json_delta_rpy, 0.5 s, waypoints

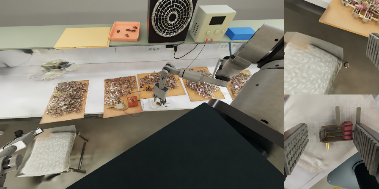R 412 -396 27, 0 0 -100, -95 -30 0, 51. L 602 436 108, 73 0 -68, 0 -100 -1, 81. Base. Head -31 54. Camera 53 -32 833, 50 -30 -82, -51 -86 0

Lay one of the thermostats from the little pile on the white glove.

{"right": {"position": {"x": -3.4, "y": -0.7, "z": 22.0}, "rotation": {"roll": -0.2, "pitch": 0.4, "yaw": 0.3}, "grip": 0.85}, "left": {"position": {"x": 0.2, "y": -0.2, "z": 0.1}}}
